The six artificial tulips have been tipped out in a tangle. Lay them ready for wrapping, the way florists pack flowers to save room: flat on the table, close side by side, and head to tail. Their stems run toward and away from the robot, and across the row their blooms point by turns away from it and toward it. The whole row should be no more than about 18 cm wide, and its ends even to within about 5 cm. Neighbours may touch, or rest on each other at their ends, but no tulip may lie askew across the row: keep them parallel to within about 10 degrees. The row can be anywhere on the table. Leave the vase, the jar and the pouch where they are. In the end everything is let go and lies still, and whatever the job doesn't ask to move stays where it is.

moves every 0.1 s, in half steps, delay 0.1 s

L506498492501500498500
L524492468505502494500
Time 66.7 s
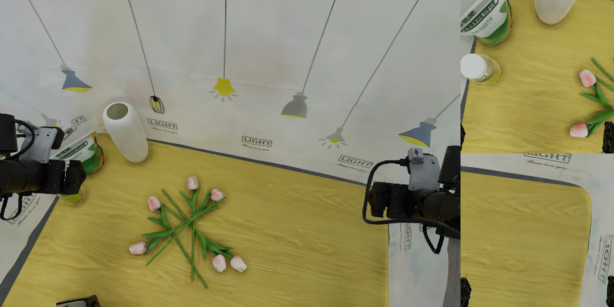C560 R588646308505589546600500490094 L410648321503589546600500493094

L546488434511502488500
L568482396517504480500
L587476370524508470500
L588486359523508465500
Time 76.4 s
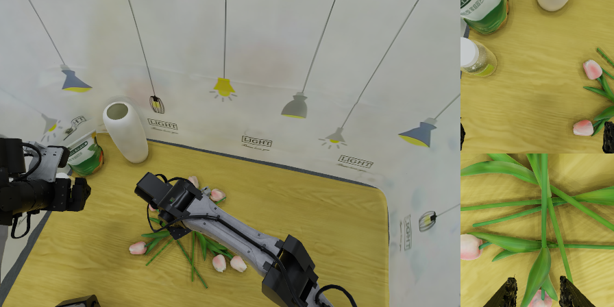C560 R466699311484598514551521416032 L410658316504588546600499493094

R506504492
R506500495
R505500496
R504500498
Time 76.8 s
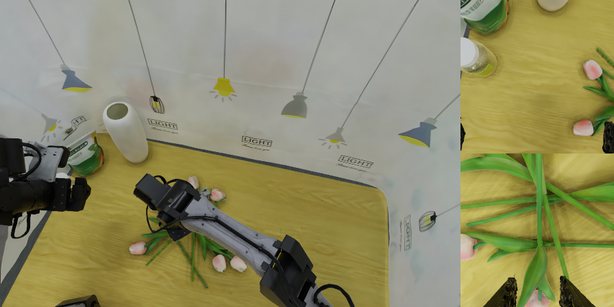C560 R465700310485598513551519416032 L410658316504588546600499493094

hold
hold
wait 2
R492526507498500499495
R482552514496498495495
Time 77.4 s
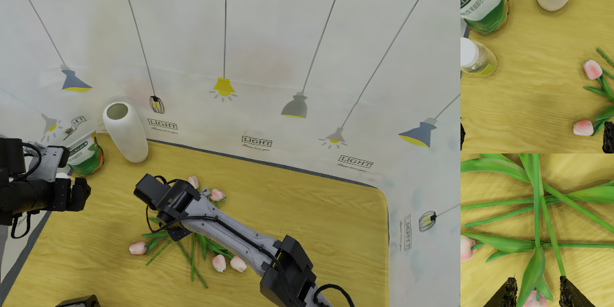C560 R466700310485598512551518416031 L410658316504588546600499493094

R481578516494498491494
R488592513494498488494
R499570504493498490494
R499540504496500495494
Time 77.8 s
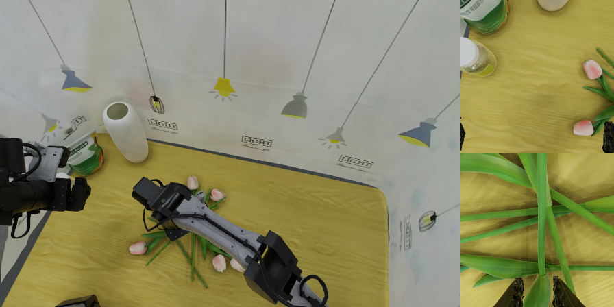C560 R463713312491599509552512415022 L410658316504588546600499493094

R495516506500500500495
R497510508
R497512508500498500500
R497514508
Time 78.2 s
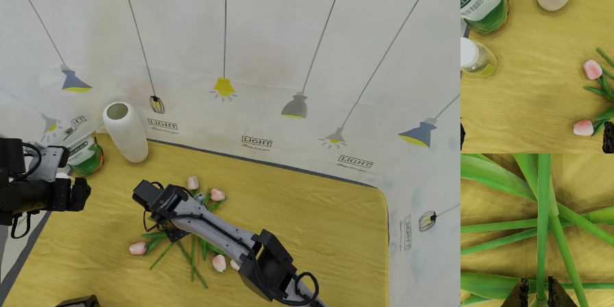C560 R463717312492599507552510415017 L410658316504588546600499493094

R498512506500498500495
R499506504500500500495
R499502504500500500495
R501502506500500500495
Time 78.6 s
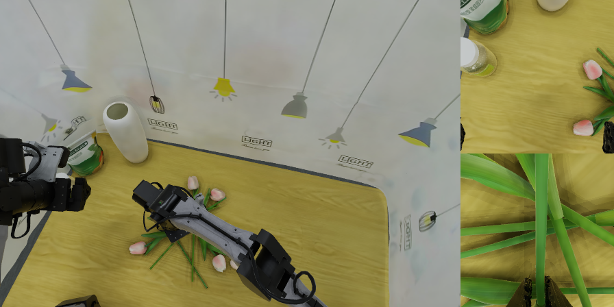C560 R463718312492599507552510415011 L410658316504588546600499493094

R502504504500498500495
R504506501500498497495
R503506500500498497495
R503506500498498499495
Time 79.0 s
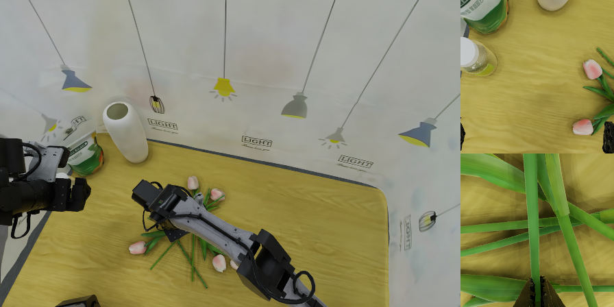C560 R462718312492599508552511415006 L410658316504589546600499493094

R504504501
R503504500
R502504497500498497507
R502488497502498501500
R501472498502500504500
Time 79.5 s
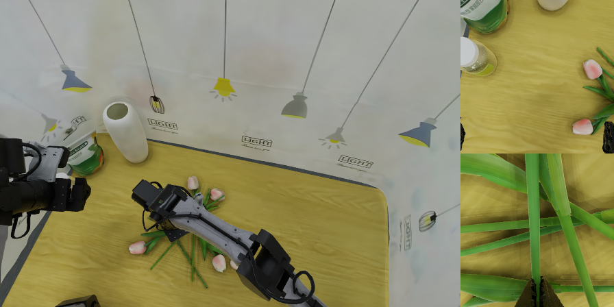C560 R462718312492599507552511415005 L410658316504589546600499493094

R503428500495500511500
R501384498486500519500
R498386499489500519500
R504424501493502512500
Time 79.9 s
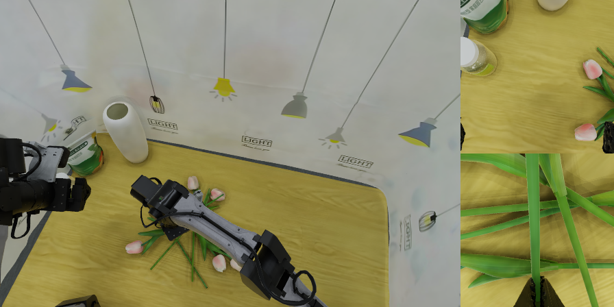C560 R461709312486599505552512416006 L410658316504589546600499493094

R518480489491502499500
R514492488492500497500
R508490493
R503490500
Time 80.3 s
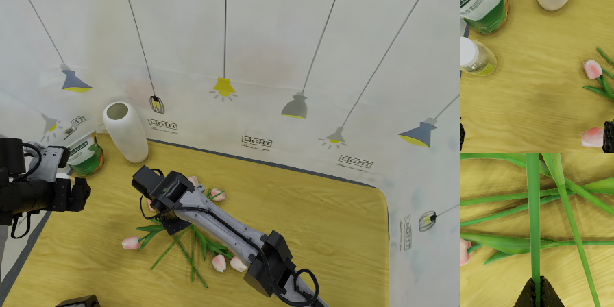C560 R462704312485599502552510415006 L410658316504589546600499493094

R499490502
R498490503
R498490506
R498490506
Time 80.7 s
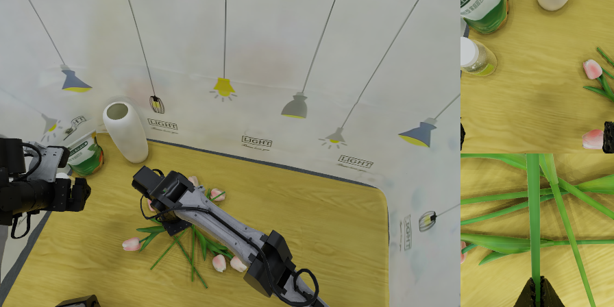C560 R462704311486599501552508415006 L410658316504589546600499493094

R498490506
R499492504
R500496500
hold
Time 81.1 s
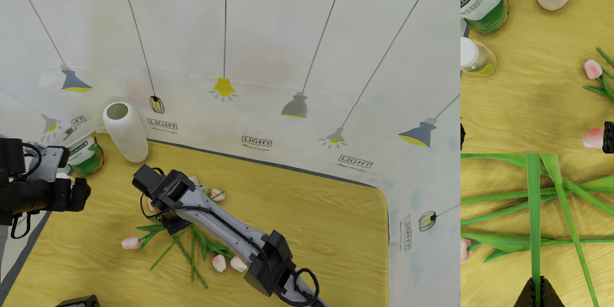C560 R462703312485599501552509415006 L410658316504589546600499493094

hold
R528492496502490501500
R554488490502478501500
R573474491504470505500
R561448508510464517500
R556446508513460519500
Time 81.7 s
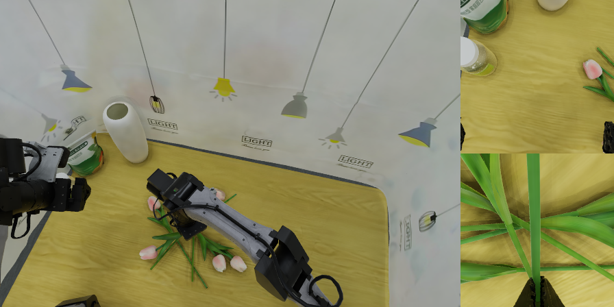C560 R474706308492599495559501420006 L410658316504589546600499493094

R558460502510456517500
R561476495508454513500
R564480494509452511500
R566482494509450511500
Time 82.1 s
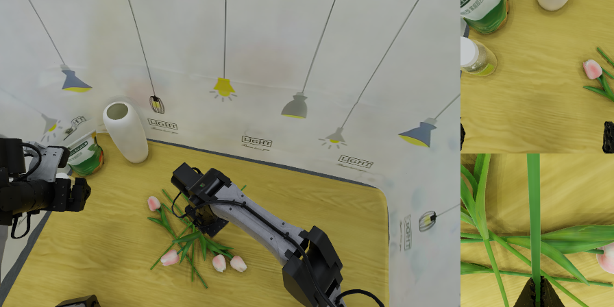C560 R485702308489599494571504430006 L410658316504589546600499493094

R566480494509450511500
R568482495508450513500
R569486493507448510500
R571492490507448510500
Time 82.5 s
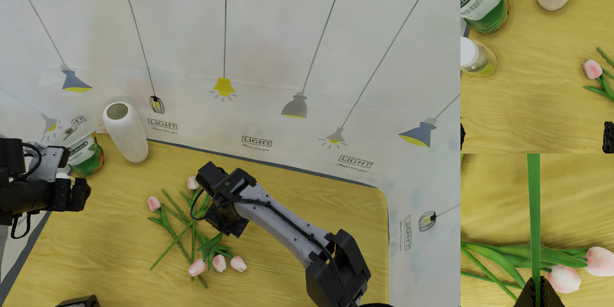C560 R500701305489599490586505449006 L410658316504589546600499493094

R571494490507446510500
R573496489506446509500
R573496491507446510500
R574498490507446508500
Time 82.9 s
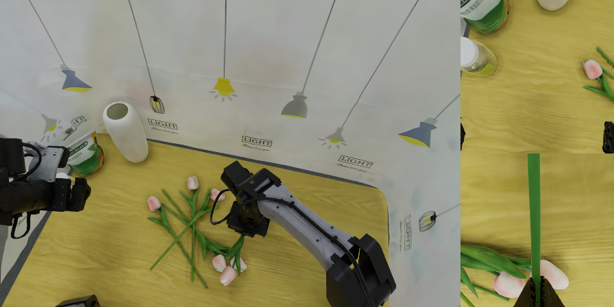C560 R512702304490599487594506468006 L410658316504589546600499493094

R577498487507444508500
R577500487507454508500
R579502486506466505500
R571520487506478505500
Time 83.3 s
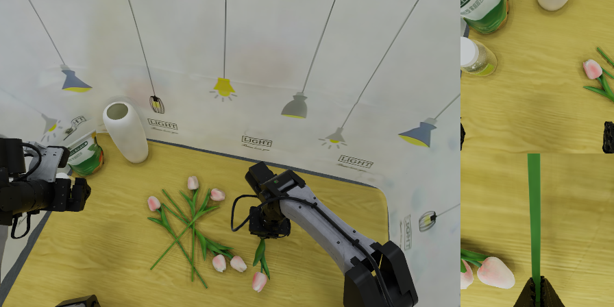C560 R527703301490598484599508491006 L410658316504589546600499493094

R563536492508484503500
R542558496508488503500
R524570505510492503500
R506564512512494504500
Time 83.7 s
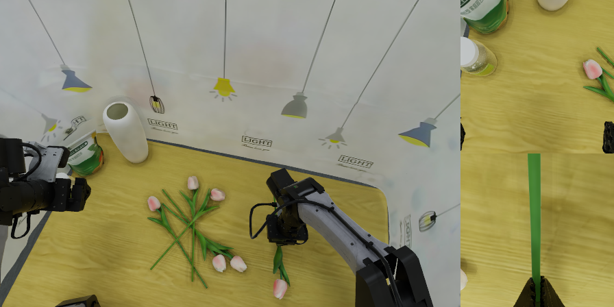C560 R536708298491598481600509496006 L410658316504589546600499493094

R500556517513496502500
R497548518510496503500
R501546513507498500500
R501538508
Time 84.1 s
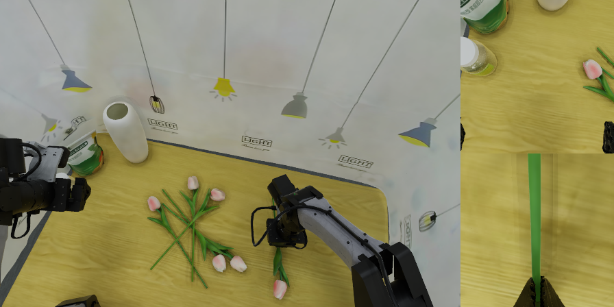C560 R537715298489598484599511499006 L410658316504589546600499493094

R502530504
R502522504501500498514
R504520501500500497506
R506518499
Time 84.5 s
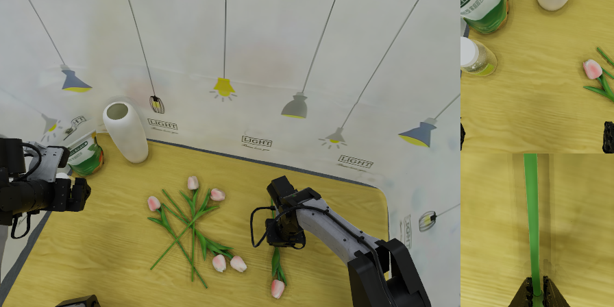C560 R537718299489598486599511499013 L410658316504589546600499493094

R506516499
R504516501
R504514498
R504510498
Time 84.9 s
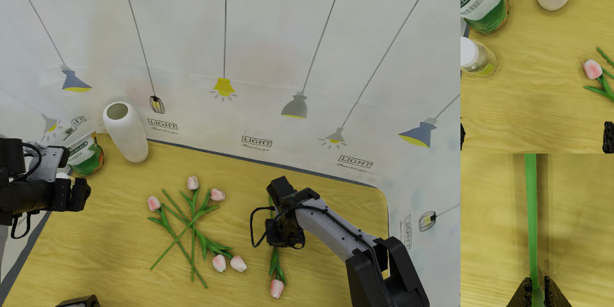C560 R537719300489598485599511499012 L410658316504589546600499493094

R503504500
R502500501
R503490502504500501500
R503480502509500501500
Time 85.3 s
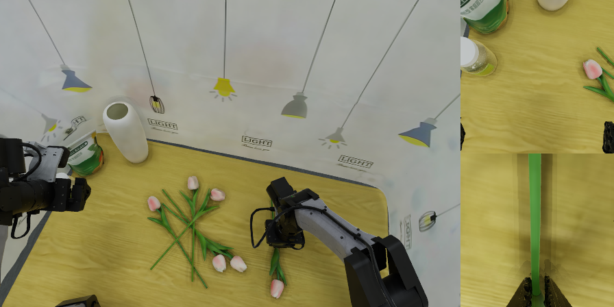C560 R537720299489598485599511499012 L410658316504589546600499493094

R505464506514502505500
R505446511521502508500
R503410520532504511506
R500388520535504513506
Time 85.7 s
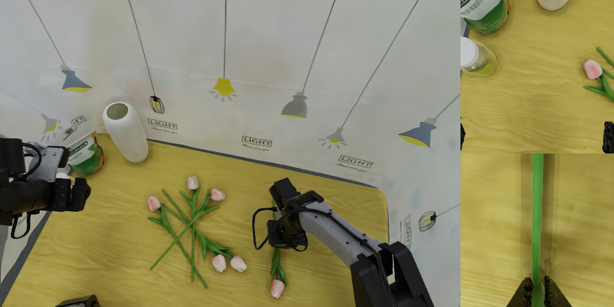C560 R538717299487599490599513499013 L410658316504589546600499493094

R490374510518502506509
R485370497498500499506
R473370490478498489508
R470378473463496483506
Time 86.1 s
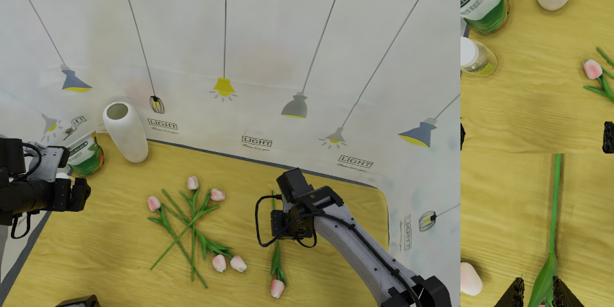C560 R535699304482598501598518500024 L410658316504589546600499493094

R483426458463498483500
R505464449469502485500
R518484449477504488500
R512484467486504492500
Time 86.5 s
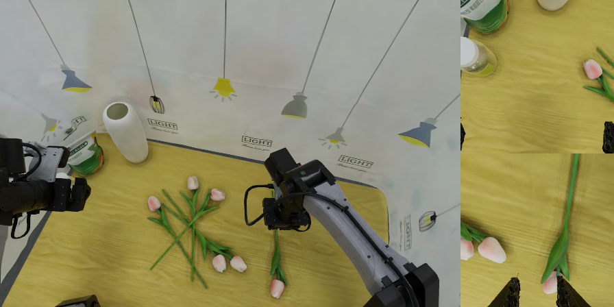C560 R531688303487599489599514501028 L410658316504589546600499493094

R504486481494504495500
R502486487495504496500
R499486492
R498490496
